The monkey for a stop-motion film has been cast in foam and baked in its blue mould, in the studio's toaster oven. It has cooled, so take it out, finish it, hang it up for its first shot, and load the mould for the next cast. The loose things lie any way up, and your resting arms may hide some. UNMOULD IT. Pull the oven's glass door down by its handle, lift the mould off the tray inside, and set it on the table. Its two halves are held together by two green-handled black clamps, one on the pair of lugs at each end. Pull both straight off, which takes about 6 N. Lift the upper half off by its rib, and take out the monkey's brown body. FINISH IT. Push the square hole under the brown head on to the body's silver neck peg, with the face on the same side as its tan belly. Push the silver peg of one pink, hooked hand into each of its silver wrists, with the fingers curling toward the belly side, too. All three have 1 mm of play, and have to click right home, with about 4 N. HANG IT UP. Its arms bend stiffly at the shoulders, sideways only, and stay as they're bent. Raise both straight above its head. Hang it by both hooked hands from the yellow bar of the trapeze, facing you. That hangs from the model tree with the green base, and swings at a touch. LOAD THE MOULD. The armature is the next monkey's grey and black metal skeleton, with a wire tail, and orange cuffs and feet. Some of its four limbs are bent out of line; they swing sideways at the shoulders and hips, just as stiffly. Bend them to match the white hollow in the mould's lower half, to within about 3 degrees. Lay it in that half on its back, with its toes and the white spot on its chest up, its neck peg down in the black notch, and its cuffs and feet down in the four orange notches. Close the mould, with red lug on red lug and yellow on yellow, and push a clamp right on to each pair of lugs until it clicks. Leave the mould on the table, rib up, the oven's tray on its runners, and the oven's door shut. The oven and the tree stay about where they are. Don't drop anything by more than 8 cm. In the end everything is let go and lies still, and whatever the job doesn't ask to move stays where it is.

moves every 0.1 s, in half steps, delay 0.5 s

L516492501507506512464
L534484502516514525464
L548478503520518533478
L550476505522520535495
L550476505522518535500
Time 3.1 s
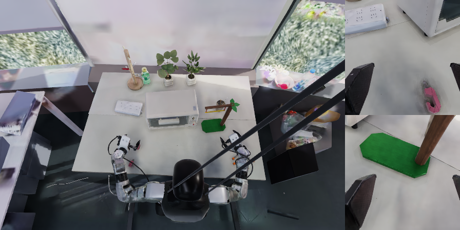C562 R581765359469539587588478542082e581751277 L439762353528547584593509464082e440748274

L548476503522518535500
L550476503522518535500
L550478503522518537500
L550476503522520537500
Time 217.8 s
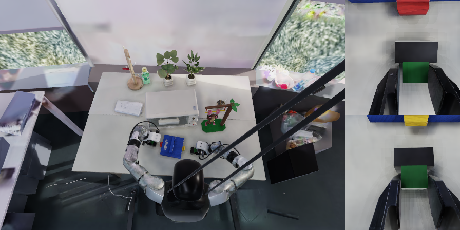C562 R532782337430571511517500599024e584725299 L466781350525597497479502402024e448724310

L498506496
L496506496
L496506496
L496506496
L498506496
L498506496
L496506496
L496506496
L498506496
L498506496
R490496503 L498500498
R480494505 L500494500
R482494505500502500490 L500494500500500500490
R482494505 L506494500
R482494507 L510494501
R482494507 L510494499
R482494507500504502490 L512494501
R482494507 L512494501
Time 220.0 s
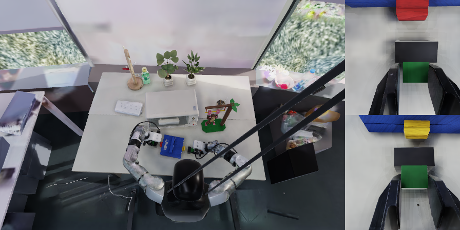C562 R527782338431572511516500599024e582725301 L467781349525597496480501402024e447723310

R496494504 L502494504
R498494504 L500494504
R498494504 L502496502
R498494504 L502496502
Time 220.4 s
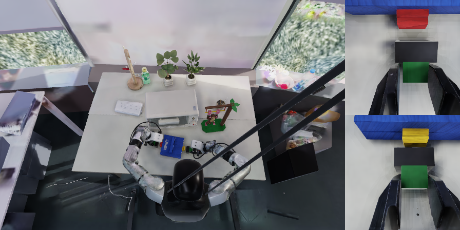C562 R525782339431572512517500599024e581726302 L469781349524597496480501402024e447723310

R498494504
R498496502
R498496502
R498496502
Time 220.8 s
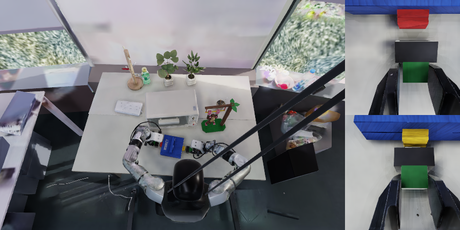C562 R525782339431572512517500599024e581726302 L469780349524597497480502402024e447723310

R500496502
R500496502
hold
hold
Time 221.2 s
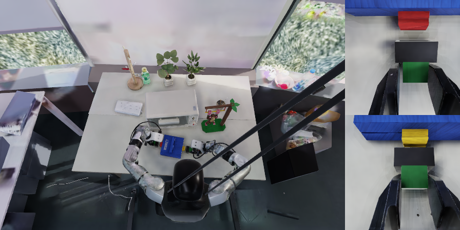C562 R525782339431572512518500598024e581726302 L469780349525597497480502402024e447723310

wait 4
R492496502 L506500500
R488496503 L512502501
R486496503500502498490 L514502501
R492498500 L510504501
R496500500 L508504500
L504502500
L504502500
L504502500
L504502500
hold
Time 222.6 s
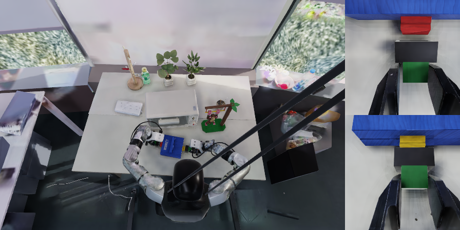C562 R524781340432572513519500598024e580725303 L470780350525597497481502402024e448723310

hold
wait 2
R498500500 L502502498
R496500500 L506502498
R490500501 L512500495
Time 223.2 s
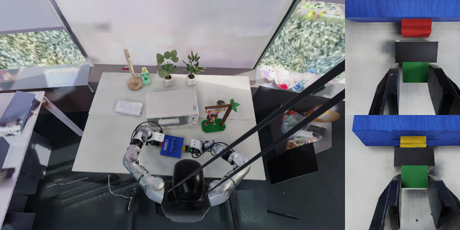C562 R524781340432572513519500598024e580726303 L471780350525597497480502402024e448723310

R482500503 L516500495
R486500503 L514500497
R488500503 L510500497
R488500503 L514500497
R486500503 L518502497
R482500503 L520502497
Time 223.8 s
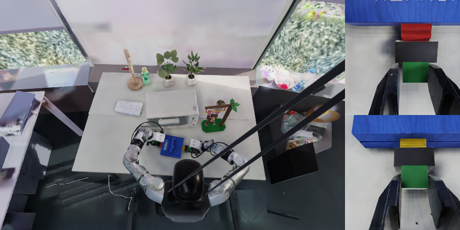C562 R522781340432572513519500598024e580726304 L472780349525597497480502402024e448723310

R482500501 L524502495
R484500501 L524502495
R486498499 L520502495
R490498499 L516502497
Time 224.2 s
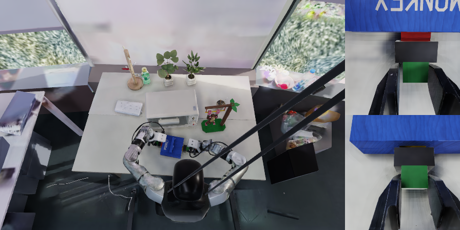C562 R520781340432573513519500598024e578726305 L474780349524597497481502402024e448723311

R490498499 L516502497500504496490
R488498499 L514502497500504496490
R490498499 L516502497500506496490
R490498499 L516502497500506496490
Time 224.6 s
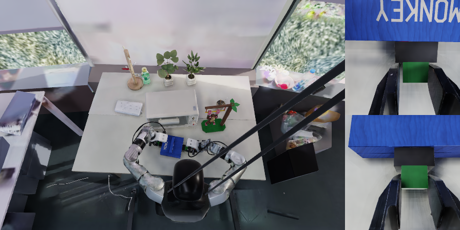C562 R519781341433573513520500598024e577726306 L475780349523597498483502402024e448722311

R488498499 L514502497500504496490
R490498499 L514502497
R490498499 L514502497
R490498499 L514502497
R490498499 L514502497
R490498499 L512502497
R488498499 L514502497
R494500500 L506500500500502498490
R500500500500500500490 L500500502500500500490
R498500500500500500518 L502500500500500500518
R498500500500500500518 L502500500500500500518
R498500498500500500513 L502500500500500500514
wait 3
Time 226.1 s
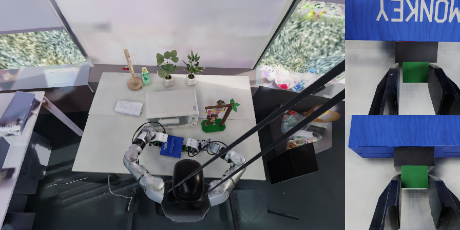C562 R519781341433573513520500598024e577726306 L475780349523597498483502402024e448722311

hold
R518482497 L492478500
R534464494 L486454501
R545452489 L478438501
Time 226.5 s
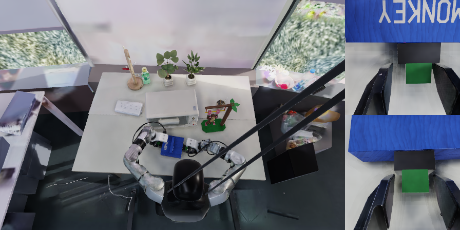C562 R519781341433573513520500598040e577726306 L476780349524597498482502402040e448722311

R545450485 L470436504
R551452485 L462436502
R555450487 L456436503
R533468490 L468458502
R510486495 L484482501
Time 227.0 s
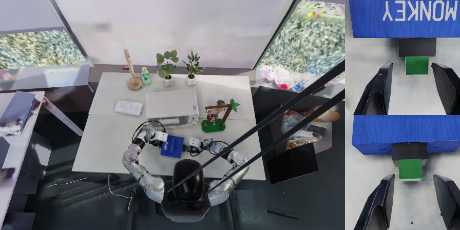C562 R523777341434574515521499598040e580723304 L475775349523597498482503402040e447720310

R496496496 L494496500
L496496502
L496496502
L496496502
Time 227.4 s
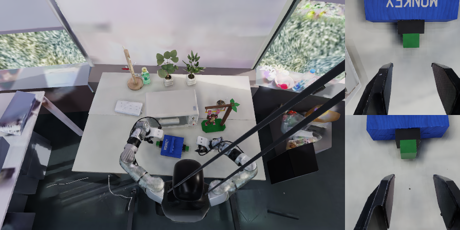C562 R534769339434574515521500598040e585717298 L469764350523597498482502402040e445715308

L496498502
hold
hold
hold
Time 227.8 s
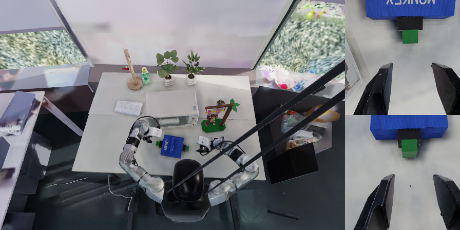C562 R534768339433573514520500598040e586716297 L468763350523597498481502402040e445715308

hold
hold
hold
hold
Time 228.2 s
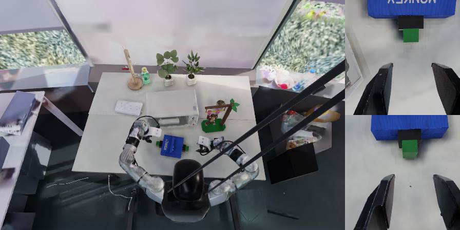C562 R534768339433573513520500598040e586716297 L467763350524597498482503402040e445715308

hold
hold
hold
hold
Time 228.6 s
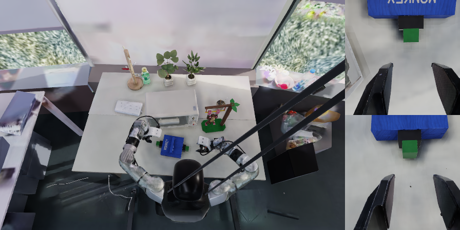C562 R534768339433573513520500598040e586716297 L467763350524597498482503402040e445715308

hold
hold
hold
hold
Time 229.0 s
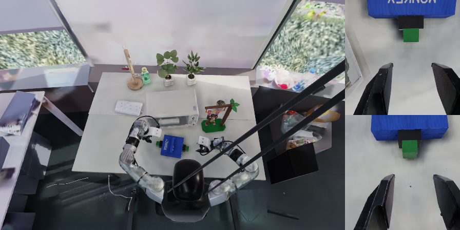C562 R534768339433573513520500598040e586716297 L467763350524597498482503402040e445715308

done
